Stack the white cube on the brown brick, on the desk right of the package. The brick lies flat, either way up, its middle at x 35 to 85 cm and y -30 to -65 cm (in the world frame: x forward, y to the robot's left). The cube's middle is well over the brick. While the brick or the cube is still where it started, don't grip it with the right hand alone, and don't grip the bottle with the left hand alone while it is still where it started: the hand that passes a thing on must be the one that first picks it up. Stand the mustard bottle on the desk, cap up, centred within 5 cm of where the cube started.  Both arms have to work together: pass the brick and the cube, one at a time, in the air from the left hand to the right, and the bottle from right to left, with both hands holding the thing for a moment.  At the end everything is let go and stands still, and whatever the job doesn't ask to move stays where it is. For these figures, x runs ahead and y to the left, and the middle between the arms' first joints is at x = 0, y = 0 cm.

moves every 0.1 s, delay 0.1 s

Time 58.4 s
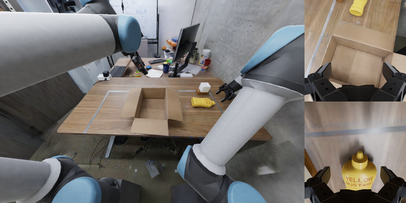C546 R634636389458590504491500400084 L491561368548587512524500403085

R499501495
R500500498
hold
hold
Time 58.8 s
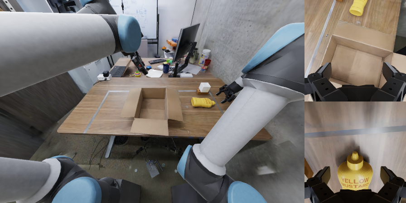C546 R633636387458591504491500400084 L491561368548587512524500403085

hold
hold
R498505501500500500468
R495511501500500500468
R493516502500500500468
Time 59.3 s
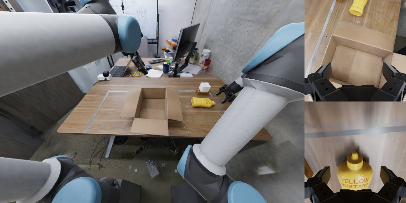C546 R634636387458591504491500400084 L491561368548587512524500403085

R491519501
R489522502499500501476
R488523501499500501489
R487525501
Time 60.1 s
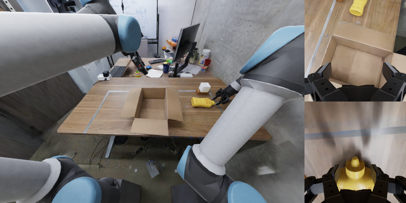C546 R630645387458591504491500400053 L491561368548587512524500403085

R489520501500500500492
R491517501500500500492
R493512501500500501492
R494509501
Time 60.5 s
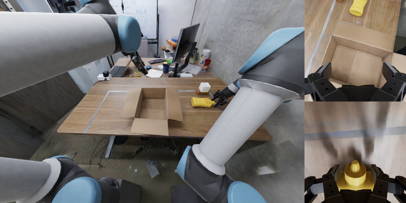C546 R628649387459591504491500400051 L491561368548587512524500403085

R495507500
R496505500
R496504500499500500460
R497504500499500500460
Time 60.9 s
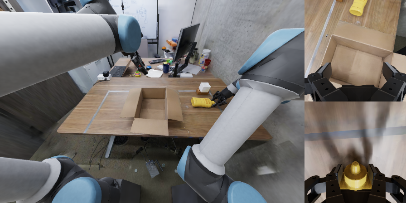C546 R627650387458591504491501400045 L491561368548587512524500403085

R498503500499500500460
R499502500
R500501500500500500462
R500500500500500500465
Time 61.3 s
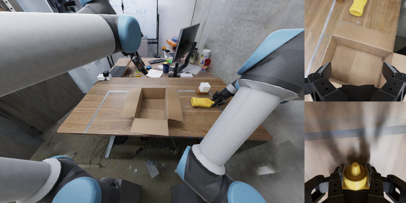C546 R627651387458591504491500400035 L491561368548587512524500403085

R500500500500500500465
R500500500500500500465
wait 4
R500494500 L499496502496499497500
R500488500 L498493503492498494500
R500482500 L497489505488498492500
R501482500 L497490505490498493500
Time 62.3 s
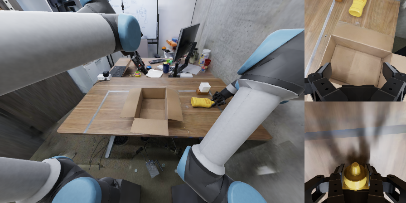C546 R626651387458591503491500400035 L491561368550586510524497403085

R501478501 L497489506488498492500
R502475501 L497488507488497491500
R502472501 L497486508486497490500
R503476502 L497488507489498492500
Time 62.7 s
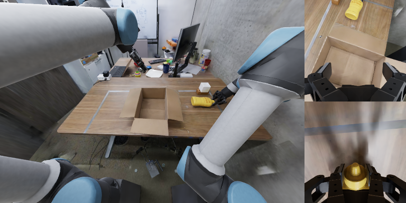C546 R626647387457590503491499400035 L491559369555583502525486404085

R503474502 L497489506490498493500
R503473502 L497491505492498494500
R503471502 L497491505492498494500
R503470502 L497492505492498494500
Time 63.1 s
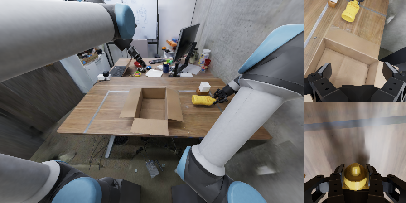C546 R626643387457590503491499400035 L490556370560580496526476406085

R503470502 L498492505492498494500
R502471501 L498492505493498494500
R502473501 L498493504494499495500
R502472501 L497491505492498494500
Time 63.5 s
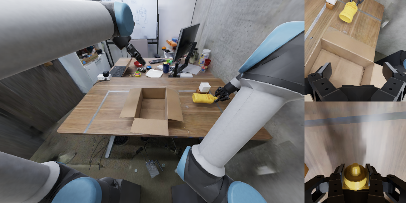C546 R626637387457590503491499400035 L490554371564577492526469409085

R502471501 L497489506489498492500
R503469501 L496486508487497491500
R503474502 L497488507489498492500
R503473502 L497487507488498491500
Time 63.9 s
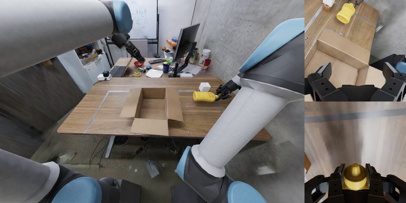C546 R626632387457590503491499400035 L489552372568572487525460412085

R502473501 L496487508488497491500
R502471501 L496486508486497490500
R502475501 L496488507489497492500
R502480501 L497491506492498494500
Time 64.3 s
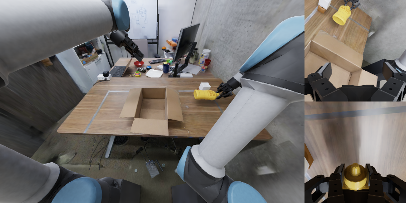C546 R626628387457590503491499400035 L489550374573566481524450417085

R502485501 L498494504496499496500
R502489501 L499496503498499498500
R502491501 L499498502
R502492501 L499498502
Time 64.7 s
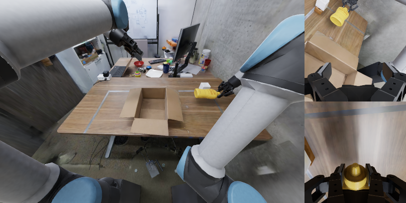C546 R626625387457590503491499400035 L488548375575562478523445420085

R502494501 L499499501
R501497500
hold
hold
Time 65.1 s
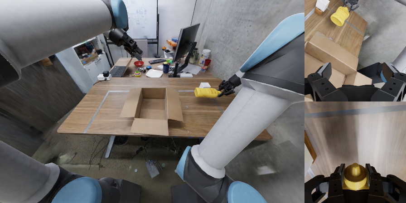C546 R627623387458591504491500400035 L488548375576562479523444420085

hold
R501502500
R501502500
R500502500
R500502500
R500502500
R500502500
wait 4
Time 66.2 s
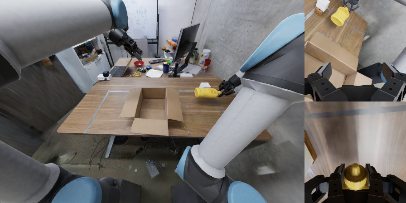C546 R627623387458591504491500400035 L488548375576562479523444420085

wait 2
R493495504502497499490
R473482514506489496490
R441462528513477491490
R402437540521463486490
R412443535519467488490
R381424537524457485490
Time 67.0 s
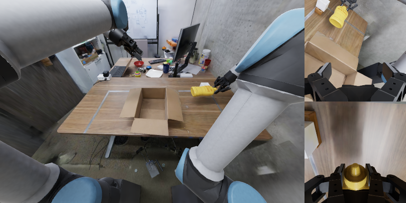C546 R615616393463593505507509401035 L488548375576562479523444420085

R407441526519467488490
R373421523525457485490
R400437515520467489490
R365416508527456486490
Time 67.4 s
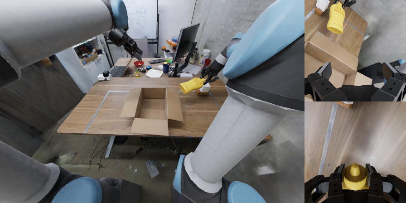C546 R590601401470595512539523411035 L488548375576562479523444420085

R394434503521465489490
R363415492528455486490
R393433490522465490490
R368417476527457488490
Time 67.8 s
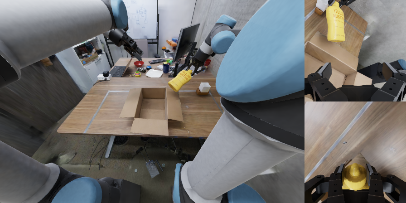C546 R562584403475594521568533435035 L488548375576562479523444420085

R399435477521468491490
R381423463525462490490
R411441469519471492490
R402433458522467492490
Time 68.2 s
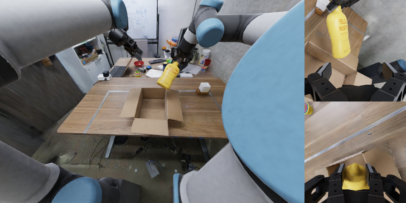C546 R534567398475591532587536466035 L488548375576562479523444420085

R406435454522468492490
R420443457520473494490
R442458466515480496490
R464473477509488498490
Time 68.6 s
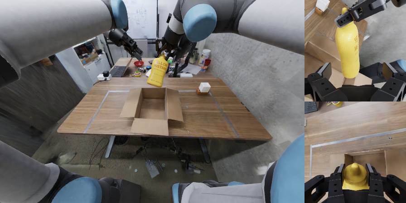C546 R513552388471587540594534495035 L488548375576562479523444420085

R481484487505494499490
R490491493503497499490
R495494496
R497495497
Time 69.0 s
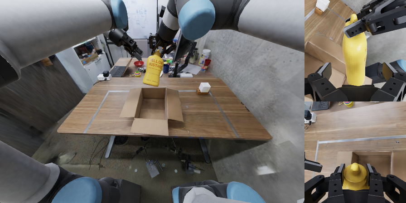C546 R507548384469585543595532503035 L488548375576562479523444420085

R498496498
R499498498
hold
hold
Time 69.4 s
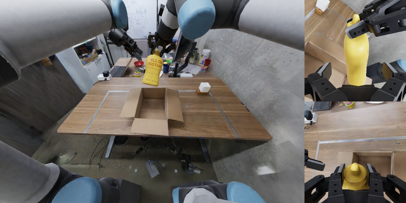C546 R506547384469585543595532505035 L488548375576562479523444420085

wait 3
L504503499500500500491
L509507497500500499491
L513511496500499499491
L513511495
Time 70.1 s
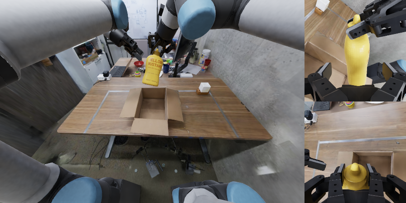C546 R506547383469585543595532505035 L489548375576562479523444420080

L515512495
L517512494
L518513494
L519514494
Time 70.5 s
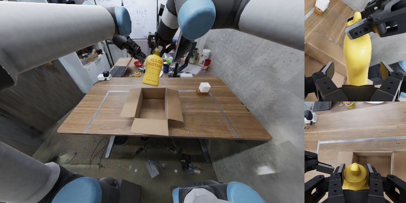C546 R506547384469585543595532505035 L492551374576561479523444420076

L519514494
L520514494
L520514494
L520514494
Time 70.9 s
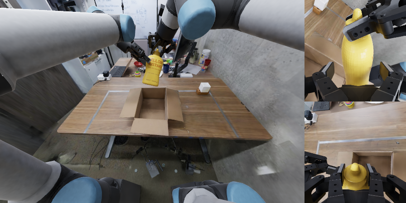C546 R506547384469585543595532504035 L496555372576562479523444420076

L520514494
L520514494
L517512495499500499489
L513510496499500500489
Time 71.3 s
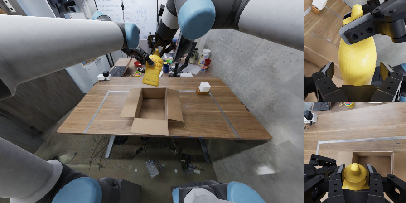C546 R506547384469585543595532504035 L501559371576561479523444420076

L509506497499500500489
L506504498
L504502498
L502502499
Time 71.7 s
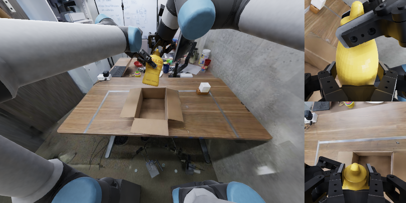C546 R506547384469585543595532504035 L503560371576561479523444421065

hold
hold
L500501499500500500460
L500500500500500499460
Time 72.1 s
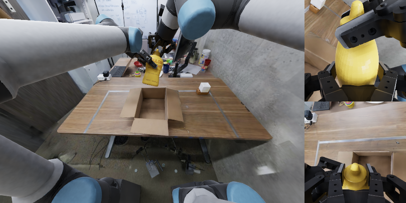C546 R506547384469585543595532504035 L504560370576561479523444421065

L500500500500500499460
L500499500500500499460
L500499500500500500460
L500499500500500500460
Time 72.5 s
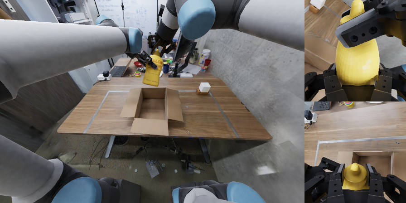C546 R506547384469585543595532504035 L504561370576561479523444421054

L500499500500500500460
hold
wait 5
R500499500500500500540
R500499500500500500540
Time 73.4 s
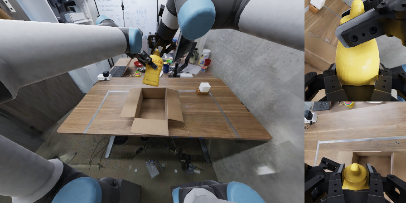C546 R506547384469585543595532504035 L504561370576561479523444421054

R500499500500500500540
R500498500500500500540
R501496499500500500540
R501495498500500500535
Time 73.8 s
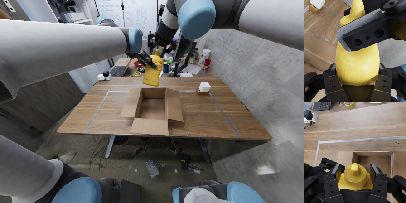C546 R506547384469585543595532504056 L504561370576561479523444421054

R503492496500500500522
R504489494500500500510
R505487493500500500510
R506487493500500500505
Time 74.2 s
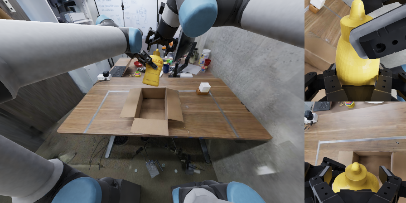C546 R506545383469585543595532504082 L504561370576561479523444421054

R506487493
R506488493
R505489494
R505490494
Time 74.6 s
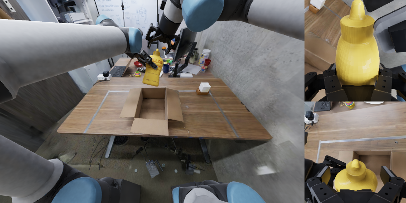C546 R507542381469585543595532504085 L504561370576561479523444421054

R504491495
R504491495
R504492496
R503493496
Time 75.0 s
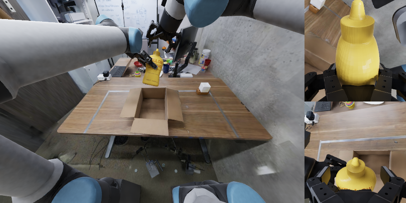C546 R508540380469585543595532504085 L504561370576561479523444421054

R503494496
R503494496
R503495497
R503495497
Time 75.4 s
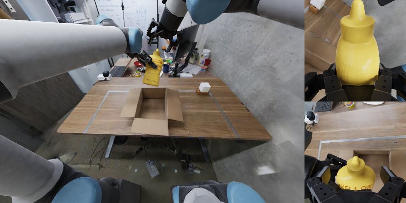C546 R509538379469585543595532504085 L504561370576561479523444421054

R503496497
R502496497
R502496498
R502496498
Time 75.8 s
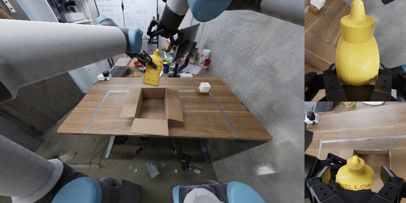C546 R509537379469585543595532504085 L504560370576561479523444421054

R502496498
R503496498
R503496497
R503496497
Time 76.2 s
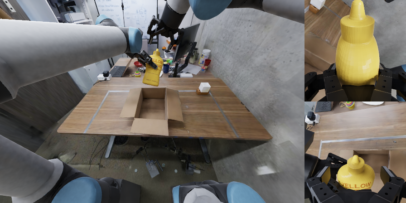C546 R509537379469585543595532504085 L504560370576561479523444421054

R502496497
R502497498
R501498499
hold
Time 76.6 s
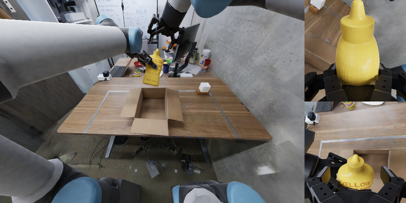C546 R510536378469585543595532504085 L504560370576561479523444421054

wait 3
L498502500
L492505502501501500490
L482512504503501499490
L469520506504501498490
L455529508506501498490
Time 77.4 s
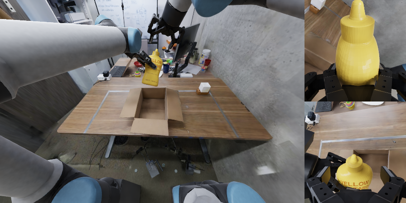C546 R510535378469585543595532504085 L502561371576561479523445420054

L443537508507502497490
L431543507508502496490
L421549504509502495490
L413553500510502494490
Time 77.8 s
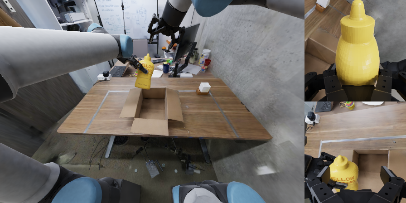C546 R510535378469585543595532504085 L489569373577561482520450416054

L406557495512502494490
L402559488513502493490
L399560481514502492490
L399560474515501492490
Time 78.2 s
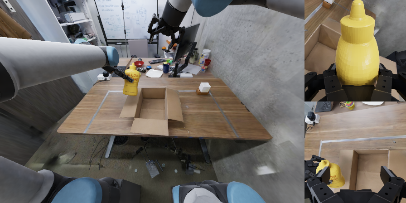C546 R510535378469585543595532504085 L467582372580559487517458411054

L401559467516501491490
L405557460517500491490
L410554455517499491490
L417551451518498491490
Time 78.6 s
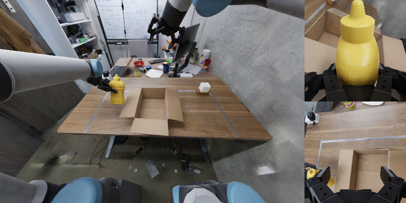C546 R510535378469585543595532504085 L443596365583555494513469406054

L425548448518498491490
L433544447517497492490
L442539448517497492490
L450534451516497493490
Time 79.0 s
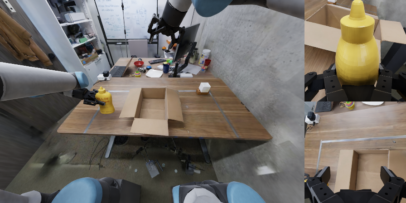C546 R510535378469585543595532504085 L424607353587550503512483402054

L459529455514497494490
L467525461512497495490
L475520468510497496490
L483514477507497497490
